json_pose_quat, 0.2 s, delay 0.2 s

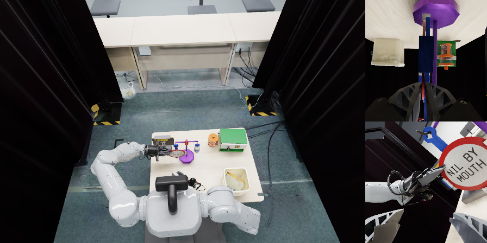R 271 6 149, 78 62 11, 46 -43 -78, 69. L 425 33 178, 1 -97 -26, 100 1 0, 3. Camera -155 -43 1414, 56 -1 -83, -5 -100 -2
{"right": {"position": [0.271, 0.006, 0.149], "rotation": [0.526, -0.661, 0.076, -0.530], "gripper": 0.069}, "left": {"position": [0.425, 0.033, 0.178], "rotation": [0.431, 0.559, 0.564, -0.429], "gripper": 0.003}}

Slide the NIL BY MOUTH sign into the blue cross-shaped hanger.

{"right": {"position": [0.272, 0.006, 0.149], "rotation": [0.527, -0.661, 0.076, -0.529], "gripper": 0.070}, "left": {"position": [0.425, 0.033, 0.170], "rotation": [0.432, 0.559, 0.563, -0.429], "gripper": 0.000}}
